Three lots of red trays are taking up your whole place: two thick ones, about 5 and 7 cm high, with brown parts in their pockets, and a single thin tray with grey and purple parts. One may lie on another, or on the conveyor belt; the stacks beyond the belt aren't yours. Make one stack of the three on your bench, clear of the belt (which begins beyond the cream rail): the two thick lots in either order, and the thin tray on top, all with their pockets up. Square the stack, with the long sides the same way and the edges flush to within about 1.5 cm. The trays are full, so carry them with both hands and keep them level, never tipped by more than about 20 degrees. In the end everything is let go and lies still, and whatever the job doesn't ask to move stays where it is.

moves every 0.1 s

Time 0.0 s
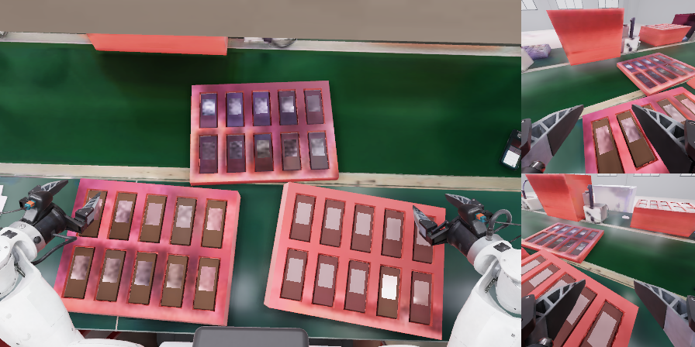C571 R597725315470560574593500538080e577710206 L397721321530557576593502462080e424714216

R498500499497497503500 L500501499
R497500499495495506500 L499501498500501499500
R492500499491491513500 L497503495499501498500e487493487
R486501498487487519500e545474513 L496505492498501497500e483490483
R480500497484487522500e547470515 L494510488496502497500
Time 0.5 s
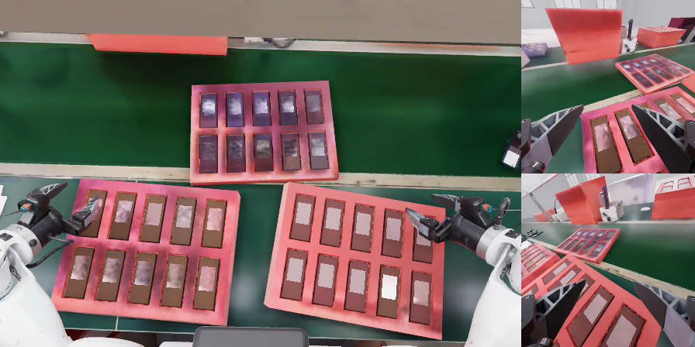C571 R590726313443559558582530549080e587705210 L397722319534557575592498460080e420712213

R476503492481487523500 L493511487497503496500
R461502490481491524500 L492511484497504494500e481487485
R451501490482496524500 L491512482496504493500e477483482
R453501491487500516500e497502495 L490513483495503495500
R462503492490503509500e510486483 L493510487497502496500
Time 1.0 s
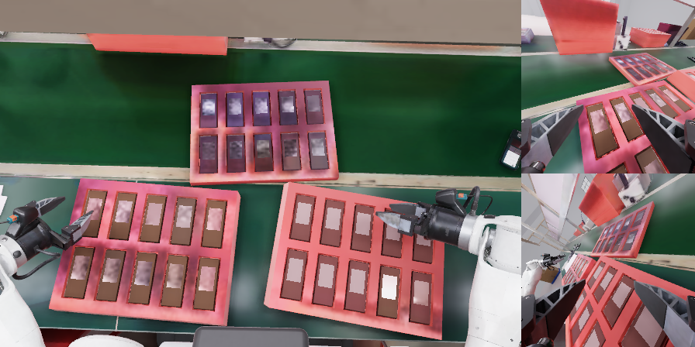C571 R569726310418543538557571542080e594700213 L393727312544557569588486455080e413706207

R470503490493502504500 L495506491498502497500
R477508488492501500500 L496504493498502498500e484485487
R479505491494502500500e514480488 L496503495499501498500e482482485
R480504491494502499500 L496508492497501499500
R478504490494502499500 L497507492497502498500
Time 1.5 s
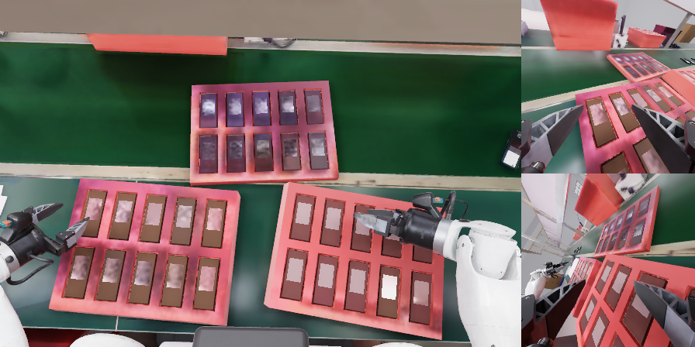C571 R557727307419545538557576530080e600692206 L391729309548557567586481453080e407701203

R476503491495502499500 L498504493498502498500
R475504491495503498500 L497505494499501498500e487485490
R474503491495503498500e504492493 L497505494499502498500e485482489
R473502491494503497500e502494494 L496509490497502498500
R473503491494503496500 L497506492498501497500
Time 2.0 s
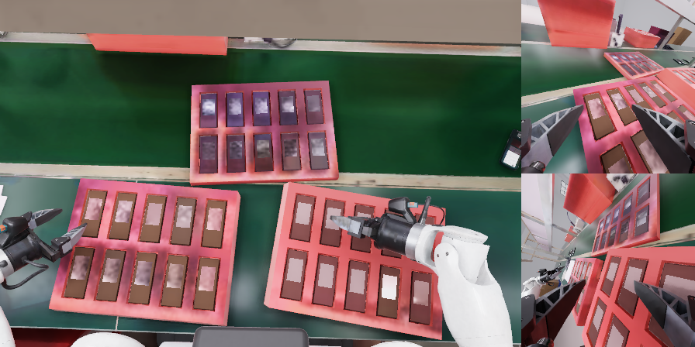C571 R544729305424552539562576518080e601689203 L390731306553556564584477451080e403696201

R472501491496503497500 L497505493498501498500e489487495
R472500493496503497500e500499499 L497504494498502498500e486484495
R471499494496503496500e509491505 L496507492497502498500
R472501491495503494500 L496506493498502498500
R471501490495503495500 L497505493498502498500
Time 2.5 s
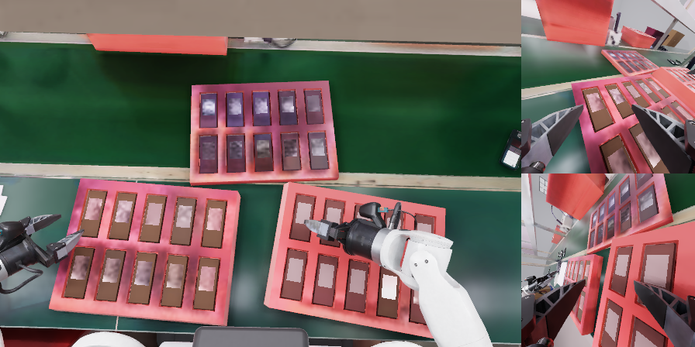C571 R530731301432562540569572505080e601690204 L388733303557555561581472449080e399692200

R469499493496502495500e513490519 L497505493498502497500e489485497
R468499494497502494500e513493527 L497505493499502497500e487482496
R469500492497502492500 L496508490497501498500
R465497494497502493500 L496508490497501498500
R462494496497502494500 L496506492498502497500
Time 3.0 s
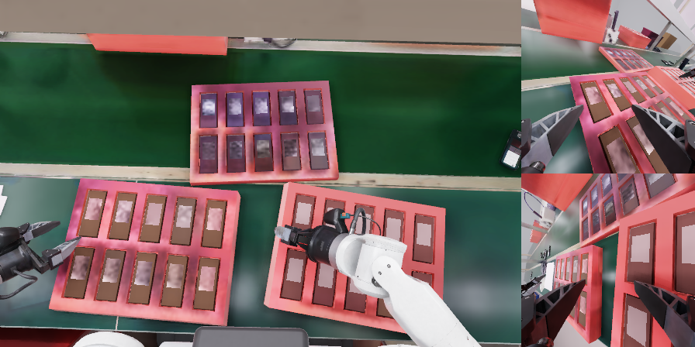C571 R514734297443574536578563493080e600693215 L387735299562554558578466448080e394687200

R459493497498503495500 L496505492498502497500e488485502
R455492497499502496500 L496505492498502497500e486482502
R449495495499502496500 L495510488497503497500
R444499494498502496500 L495510487497503496500
R442506493498501498500 L494509489497502496500
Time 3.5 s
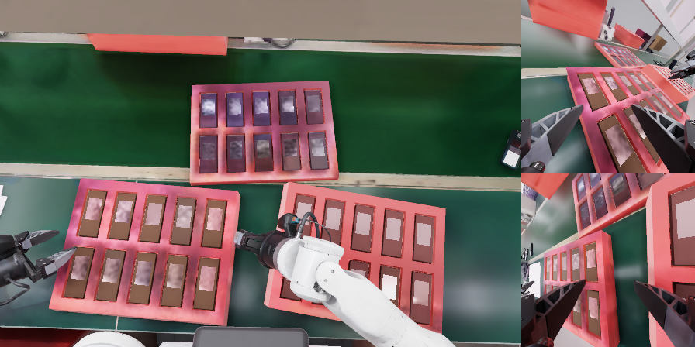C571 R492736293455582534584552486080e581711229 L385738294568551553573459446080e390682202

R443512494500501499500e454519523 L494508491498502496500e487486510
R458512494e471510517 L496507494498502497500e487484508
R473508497 L497509493497502499500
R488503500 L499504497
R495500499
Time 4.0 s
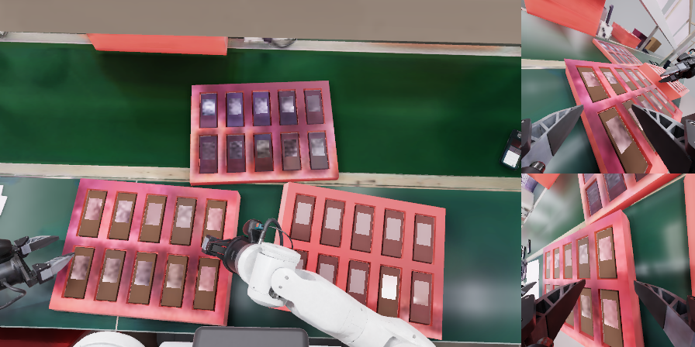C571 R477741291455583534584552485080e569716235 L383741291571550550570455445080e387678206

hold
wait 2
R500508500 L500508499
R500516500 L500516499
R501523498 L500522499
R501526498 L501524500e497501510
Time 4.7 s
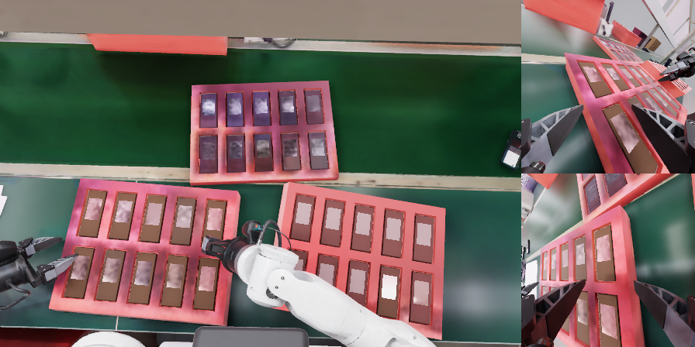C571 R476746292454582535584553486080e570715234 L383747291571549550570455444080e387680208

R498520498 L505518500e496496505
R495513498 L508512498
R491504498 L508506497
R490499498 L509503498
R490496498 L507501498
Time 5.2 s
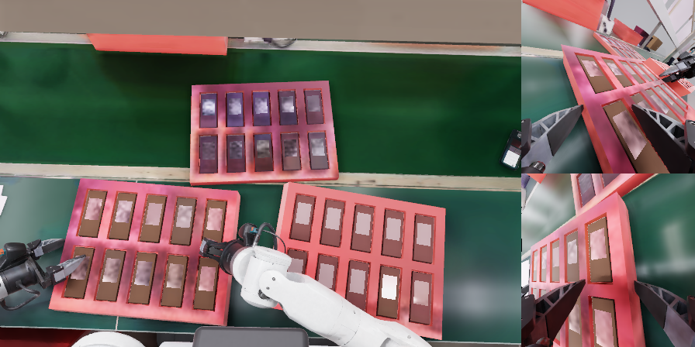C571 R474751291457584534585550484080e568716233 L386751291570550551571456445081e386679208

R488494498 L508500498e497491495
R488490498 L508496498e495488496
R489486498499499503500 L507493497
R490481498500499503500e496500510 L507487499
R490476499501499504500e497499511 L507482501
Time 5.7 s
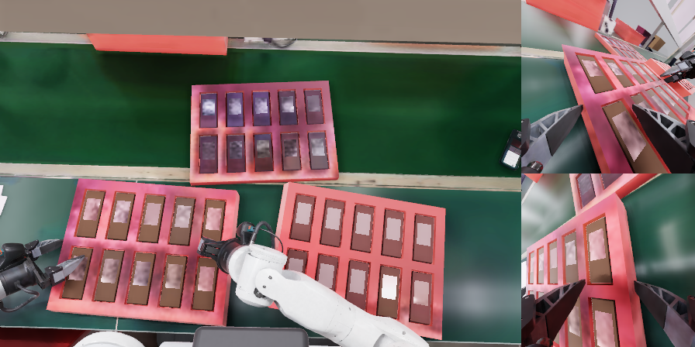C571 R474748291459585534586548483080e566716235 L385748291569551551572456446082e385675206

R490478499501498504500 L508483500
R491481498501498504500 L508486499
R491485498501498503500 L508491500e497490498
R491489498500498503500 L508495500e497492500
R491492498500499504500 L508498498
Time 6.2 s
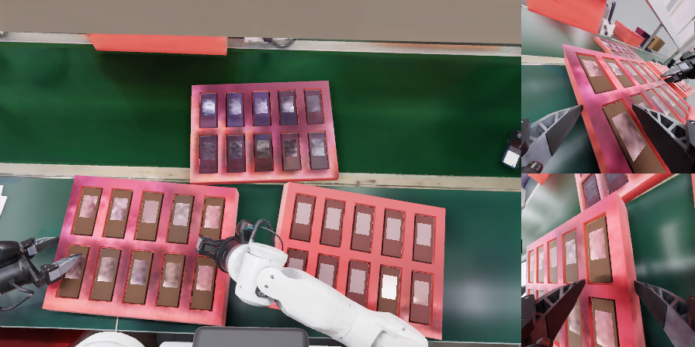C571 R474745291459585534586548483080e565716238 L385745291569551551572456446082e384671205

R492492498500499504500 L508498499
R492493498501499504500 L508497500
R491493498501499503500 L508497500
R491493497500498503500 L508497500
R491493496500498503500 L508497500
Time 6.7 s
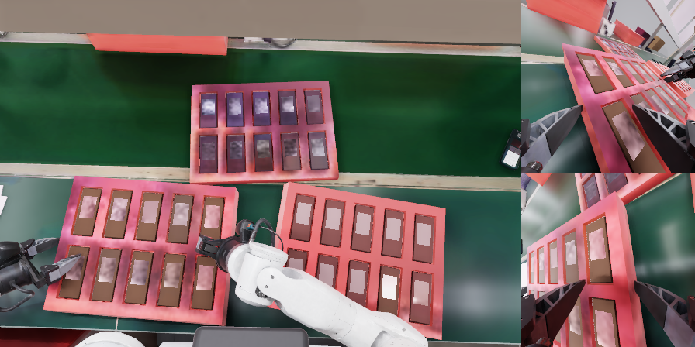C571 R474744291459585534586548483080e565716237 L385745291569551551572456446083e384671205

R491493497500499504500 L508497500
R492493498500499504500 L508497500
R492493497500499503500 L508497500
R491493497500498503500 L508497500
R491493497500498503500 L508497500
R491493497500499504500 L508497500
R491493497500499504500 L508497500
R491493497501499504500 L508497500
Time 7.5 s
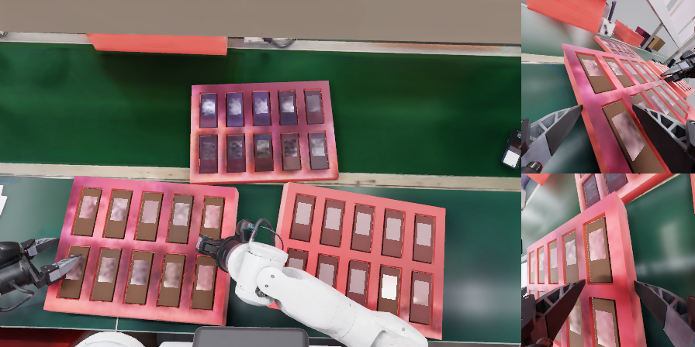C571 R474744292459585534586548483080e565716238 L385745291569551551572456446083e384671205

R493489498501499504500 L511493501
R494485498500498503500 L513489502
R500479500500498503500 L520483504501503498500
R504473503501499504500 L526479505500503497500
R513466505501499505500e517491514 L533471507501504497500
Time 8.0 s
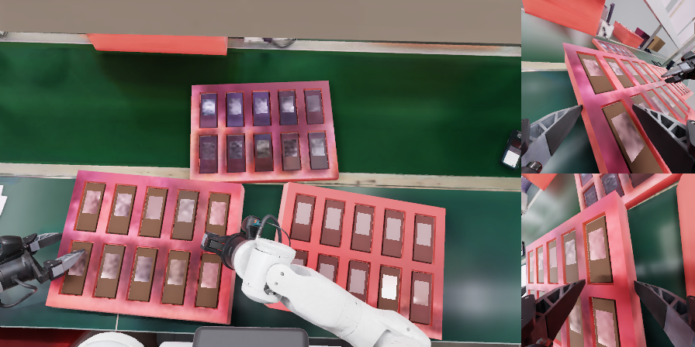C571 R478738292459585533586548482080e568715239 L390738293569551551572456447083e385670202

R518462506501498505500e524487519 L538465508501505497500
R527464511502499504500 L546466509501506497500
R531468511502499504500 L550469510501506496500
R536479509502499504500e549472502 L556478510501506495500
R540489507501499504500e559463495 L560486510501506496500
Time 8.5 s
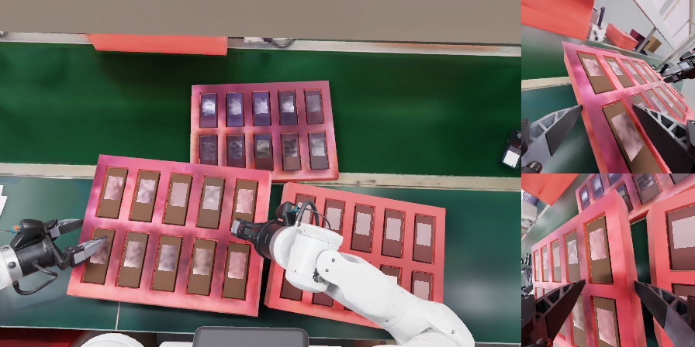C571 R496726297456583534584552482080e585705241 L408728299571551549570455445083e386669197

R543494507501499503500 L562491507501507495500
R542496504 L561491506502507494500
R536499499 L555492504501506495500
R532499497500499502500e538454477 L552491502501506495500
R527499495500499503500e533453480 L547491500501506495500
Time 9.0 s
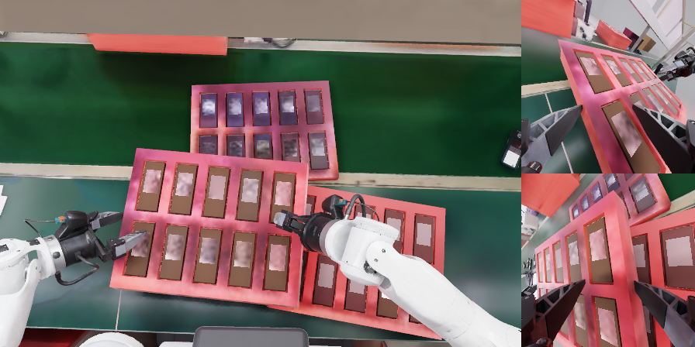C571 R518725301455582537583553482080e607685231 L429727302574549546566453442083e387671198

R525499494 L544491499501506495500
R521500492498498502500 L540492499501505496500
R519501491498498502500 L539491498500505496500e502510503
R518501491498498502500 L538491497500505496500e503510504
R517503489497498502500 L537490498502505495500
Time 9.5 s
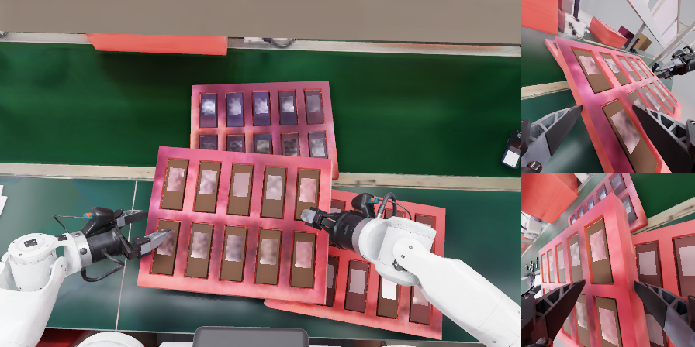C571 R532723303454580539582555484080e616664223 L443727303577548543563452440083e387674200

R517506486496498502500 L537491496501505495500
R516509482495499503500 L537491497501505496500
R519503489497501505500 L540491496501505496500
R521499493499501505500 L542490495501505496500
R525498493499501505500 L546490494500505495500
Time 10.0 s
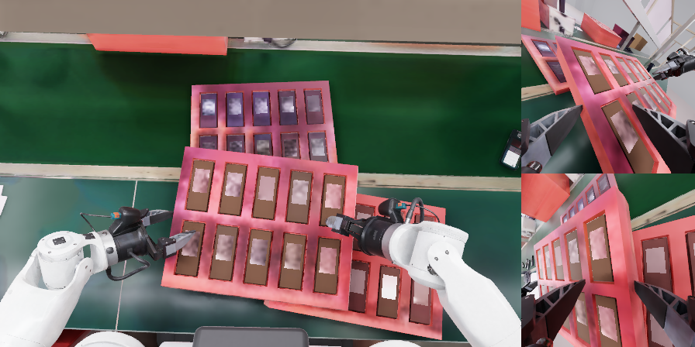C571 R547725299454581536583554483080e612670208 L458727303579546540560450438083e388678203

R528498492499501505500 L549490493500505495500e505516507
R527497492500501505500e492499474 L548490492501505496500e507518506
R524497492500500505500e495492479 L545490492502505495500
R520500489498499504500 L541490491501505495500
R516499491499500504500 L537490492500504496500
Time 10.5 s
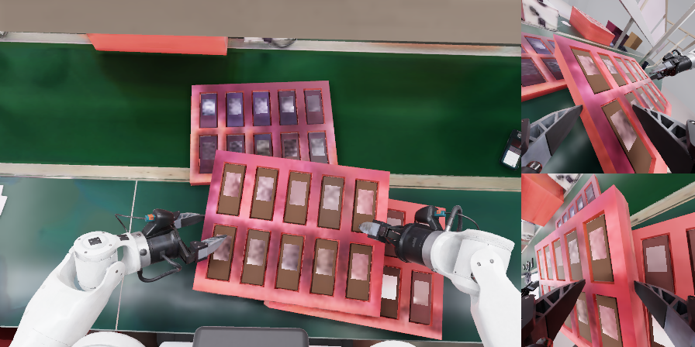C571 R564726296454581536582555481080e608671197 L475727300582545536557449435083e390684206

R513496493500499504500 L534489492501504496500
R511495494500499505500e501486492 L533489491501504495500
R510495494500499505500e506474494 L532490491501504495500
R510499490499498503500 L532490490500504496500
R510500489498498503500 L532490489500504496500e512516501
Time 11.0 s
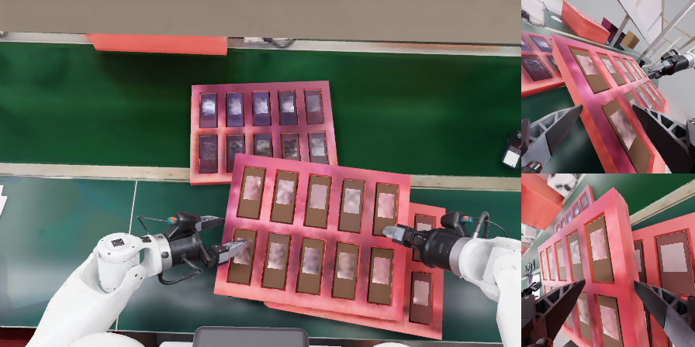C571 R576725294453580538580556481080e608665192 L486727298583544534554448434083e393690209

R511498490499498504500e504475497 L533489490501503495500e514516500
R511499489499498504500 L533488490501503495500
R512500488498499504500 L533488488501504496500
R513499489499499504500 L534489488500504495500
R513498490499498504500 L534489488500504495500
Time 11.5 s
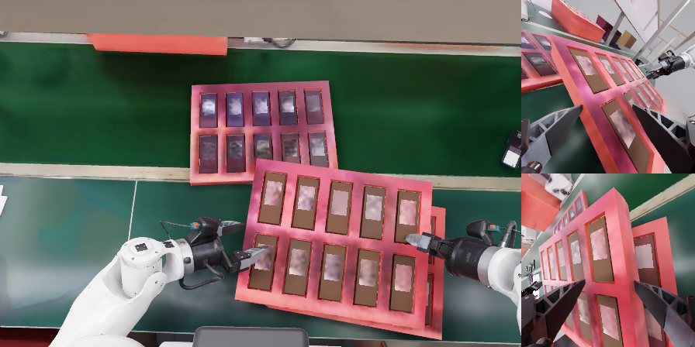C571 R588725289452579538580557481080e609655191 L498727295585542532552447433083e399696210

R513499489499498504500 L534490487500504495500
R514500489499498504500 L535490486500504495500
R514502490499499504500 L532494487500503495500
R513504492500499504500 L528496489501503495500
R506505495500499504500 L521499492500503496500
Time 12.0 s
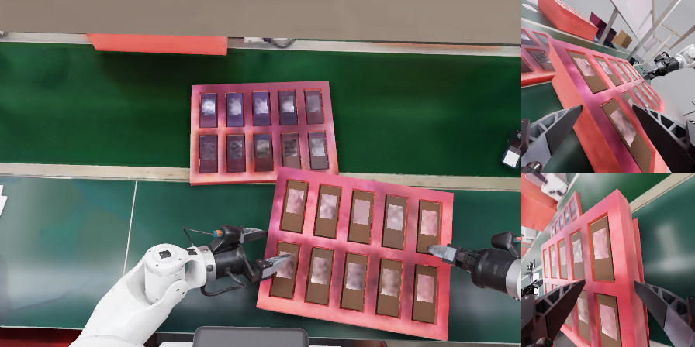C571 R600727284451579537579558480080e609651190 L510728290587540529548446431083e404701211

R501504498500499503500 L515500494500502497500
R495500500501499503500 L510497495500501497500
R493498501501499503500e500506500 L507494496500501497500
R491497501500498503500e500506500 L506493497
R491495503501499503500 L506493497
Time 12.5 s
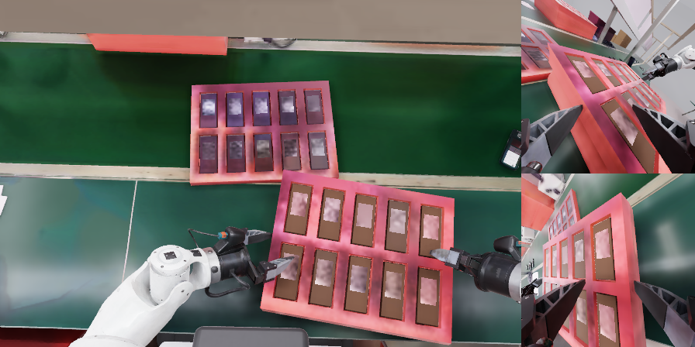C571 R602729283451579537579558480080e609652191 L511729290587540529548446431083e405702211

R491494504501499503500 L506493497
R491495503501499503500 L506493497
R491495502501499503500 L506493497
R491495502501499503500 L506493497
R491495502501499503500 L506493497
R491495502501499503500 L506493497
R491495502501499503500 L506493497
R491495502501498503500 L506493497
R491495502501498503500 L506493497
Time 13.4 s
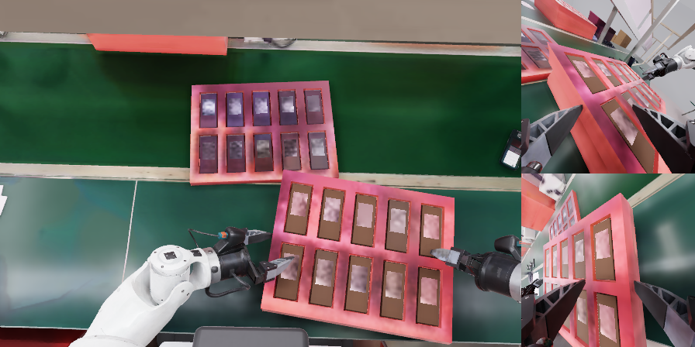C571 R602729283451579537579559480080e609652191 L512729290587540529548446431083e405702211

R491496502 L506493497
R491496503 L506493497
R491496503 L506493497
R491496502 L506493497
R491495502 L506493497
R491495502 L506494496
R491496502 L506495497
R491497503 L506497498
R491497503 L506497499
R492497503 L507496499500502497500
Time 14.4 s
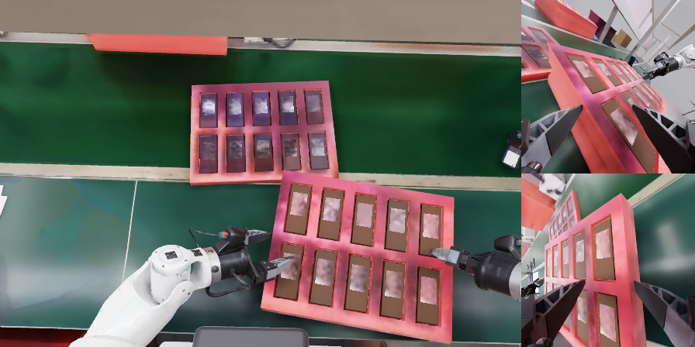C571 R602729283450579537579559480080e609652191 L512731290587540529548446431083e405703212

R492497503 L507495498500502497500
R491497502 L506495497
R495499501 L503497498
R499501499 L501500499
R504501498e499507500 L496501500
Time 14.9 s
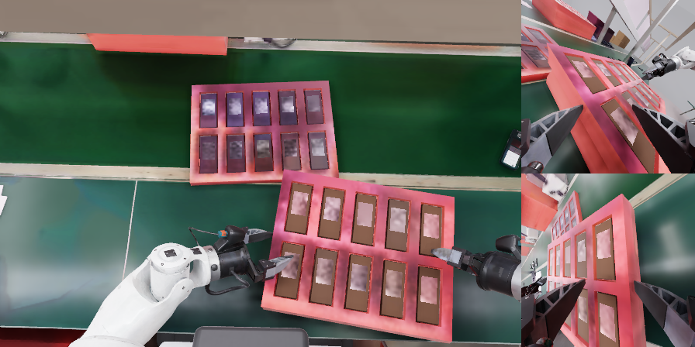C571 R602730283448577537578560482080e610652192 L512731291588538527545445430082e405703213

R510502498e500508500 L490501501
R508500501 L492501501
R503499501 L496503501
hold
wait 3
R499491500 L500493499
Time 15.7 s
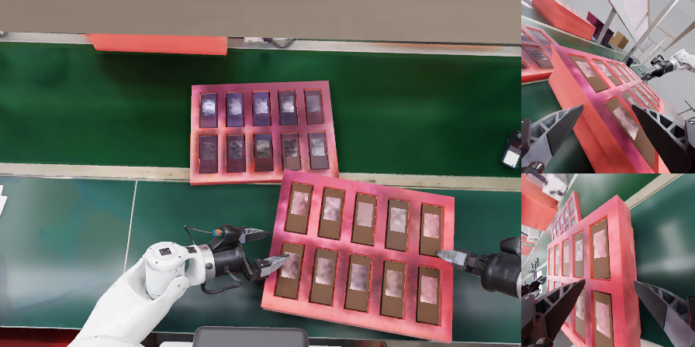C571 R604729283448577537577561482080e610653192 L510731291589537527545444430081e403701213

R500482500 L500485500
R499478500502500504500 L499476502
R497475500504499509500 L498472505500498501500
R498480505506498513500 L495478509500497501500
R496487509508498516500 L494484513500496500500
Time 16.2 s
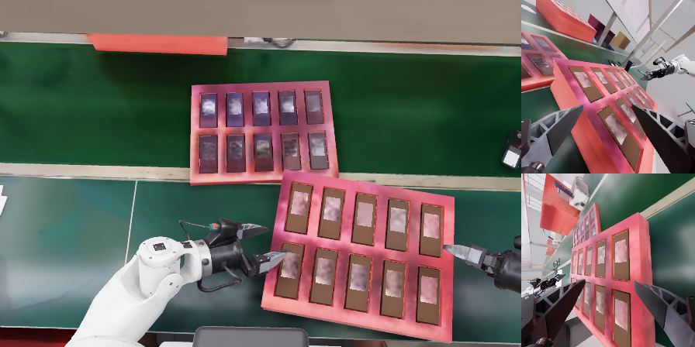C571 R602717285435563543566574491080e610651193 L508721293588539528547443432081e404702213

R492492514511497517500e506515516 L488495520498494501500
R489493518513496518500e507521520 L485499525497493500500e497501510
R482487534516497518500 L477506536496489502500e497502514
R476486543517497517500 L471512543495487504500
R469490550514498509500 L469513548494486502500
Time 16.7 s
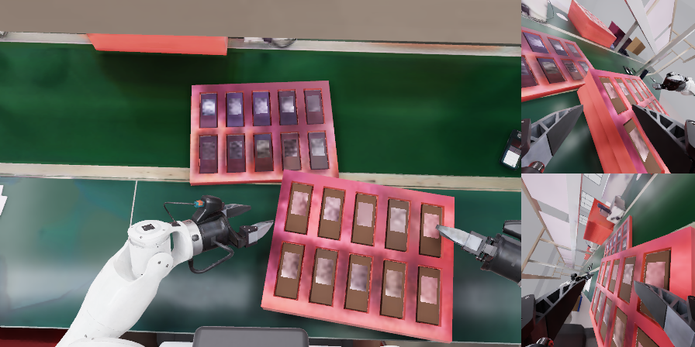C571 R594713299419528552541590515080e614657205 L498724309580545540560440447081e406704218

R467494554511499501500e507506534 L467513550493485502500
R465495551508501497500e504504527 L469511546494486502500e502505523
R468496550505503493500 L474508542495488502500e496500525
R469498544502504491500 L476510536495490503500
R471502540500505490500 L479508533496491502500
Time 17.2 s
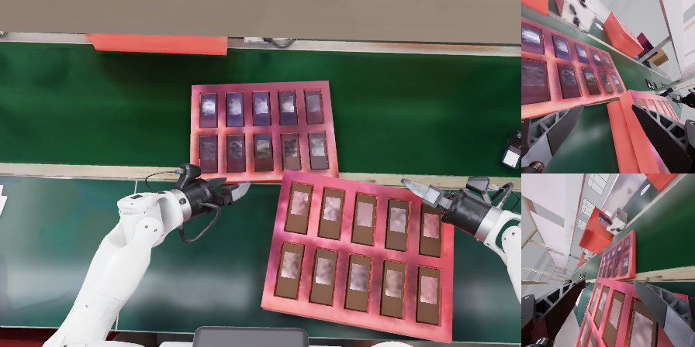C571 R580714324427532560552584519080e617656218 L484731331568553551572438468081e409708228

R472503536500505491500 L481507531496491501500e498499520
R472504534499504490500 L481507530496491501500e493495521
R473506533497504490500 L481508528497492503500
R473507533497504490500 L483507527497492502500
R473513532497504490500 L484506527496492501500e498496521
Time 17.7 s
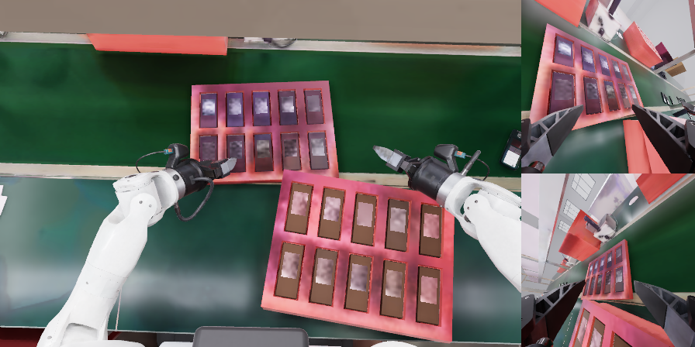C571 R569717344441545567567574509080e617647235 L476735345558558557577438485081e410707237

R472517531496504490500 L483506528496492501500e495493523
R470528533495504490500 L477508533496491503500
R467533537496504490500 L476510536495489502500
R464543539495503490500 L475510540494488502500
R462546541495502491500 L474510543494487502500e509493535
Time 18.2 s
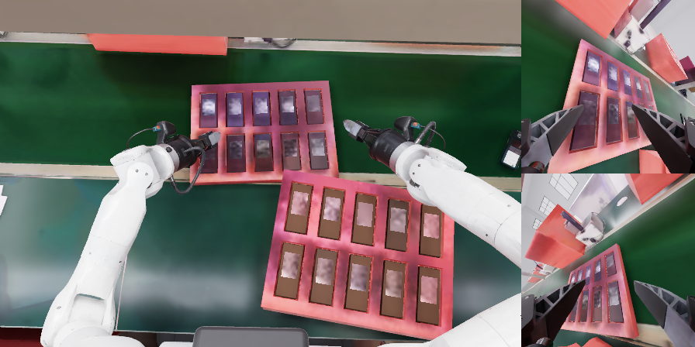C571 R557730365457558570578563496080e606641264 L463741363544566561580441506081e413706250

R463545538496501493500e448511561 L476509541495488502500e508491534
R465542535497500495500e447516551 L477510536495490502500
R473530525498499496500 L486508525496493501500
R479520516 L491506517498495501500
R491512506 L497503508
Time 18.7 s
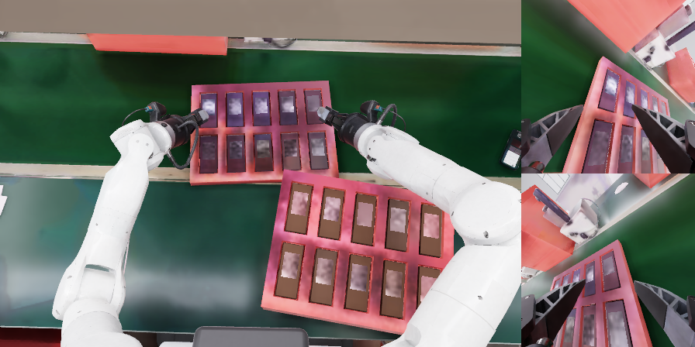C571 R545745380462562568581558492080e588647284 L455746377533572561580444522081e417703261

R497505501 L500500503
L502499501
L502499501
L502499501
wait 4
R500506500 L500506500
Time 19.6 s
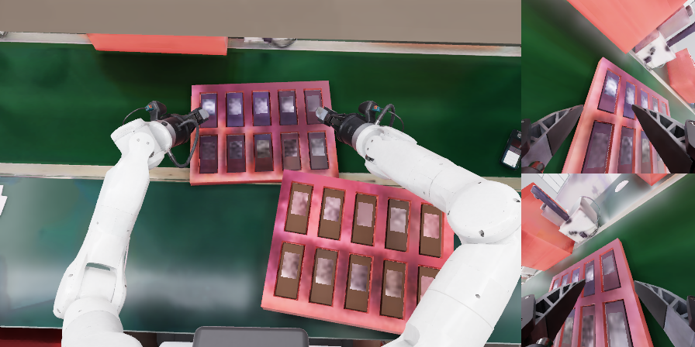C571 R545746380462563568581558492080e587648285 L455746377533571562580444522081e418703262

R499512500 L500512499
R499517499 L500517498
R498519498 L501519498
R494515498 L505515499
R489508499 L509510499
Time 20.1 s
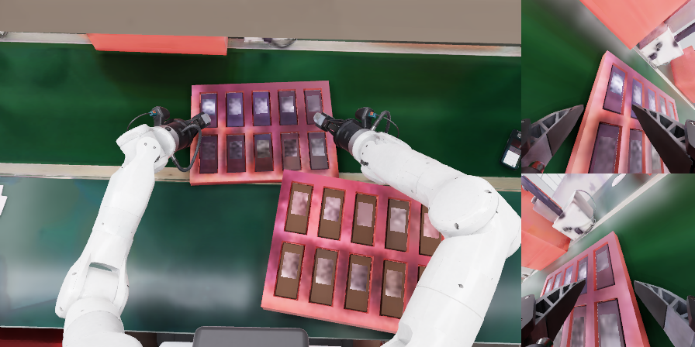C571 R544753380462563568581558492080e582651288 L456753377533571562580444522081e419703262

R487503499 L511504499
R489501498 L512500499
R487499498 L512498499
R484498497 L515497499
R485494497 L514493500
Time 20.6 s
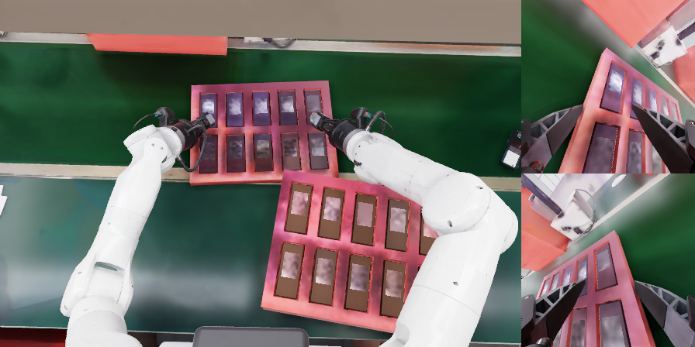C571 R542753380465563569582556490080e580650289 L458753377530573562581446524081e420704262

R486491497500497502500 L513489500500502498500
R487485498500497502500 L514484500501503497500
R489481498 L515478501502503497500
R488481498501498502500e508491496 L514479501501503497500
R488484498501498502500e508494496 L514481501501502497500
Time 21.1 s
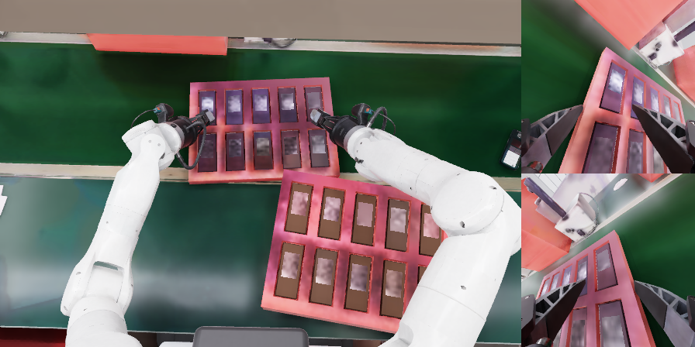C571 R542748380465564569583556491080e582647288 L458749377529574561582448524082e420704263

R488489498500498503500 L513486501502502497500
R488493498500498503500 L514490501502503496500e498498501
R487495498500497502500 L513493500501502496500
R487496498500497502500 L512494500501502497500
R487495498500498502500 L513495500501503497500
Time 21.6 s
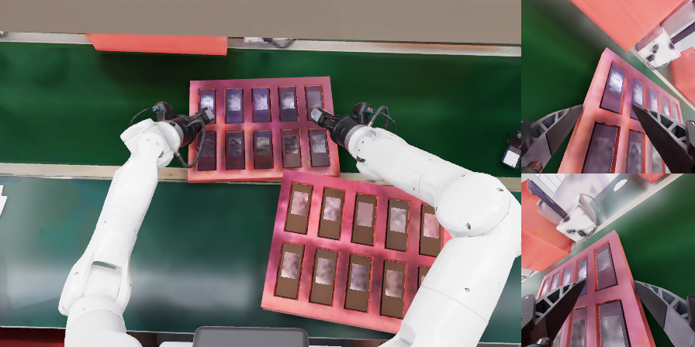C571 R542747380465564569582556490080e583646287 L458747377530573561581447524082e420703263

R487495499501498502500 L513494500501503497500
R486495499501497502500 L513494500501502498500
R486496498500497502500 L512495500501502498500
R487496498500498502500 L513495500501502497500
R487496498500498502500 L513494500501502497500
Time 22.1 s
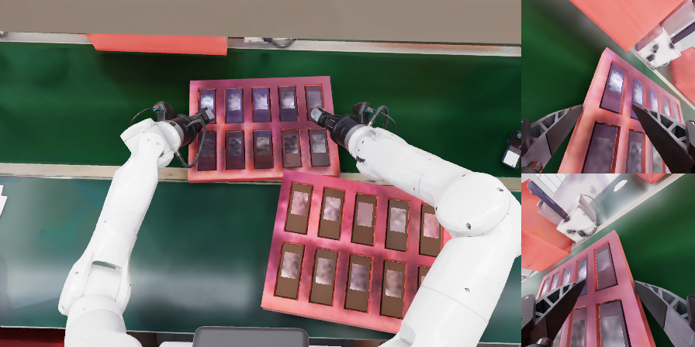C571 R542747380465564569582556490080e583646287 L458747377530573561581447524082e420703263

R487496498500497502500 L513494500501502497500
R487496498500497502500 L513494500501503497500
R487496499501498502500 L513494500501503497500
R487495499501498502500 L513494500501502497500
R486496498500497502500 L512495500501502497500
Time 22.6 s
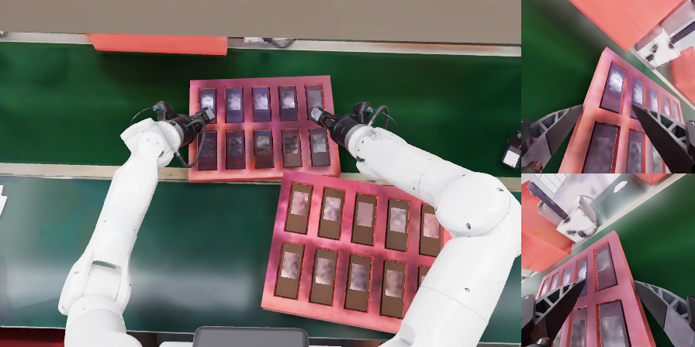C571 R542747380465563569582556490080e583646287 L458747377530573561581447524082e420703263

R486497497500497502500 L512495500501502497500
R487496498500498502500 L512495500501502497500
R486496498500498502500 L512495500501502497500
R486492499500497502500 L513491502501502497500
R486487501500497503500 L514486503501502497500
R485478505501498503500 L515477507501502497500
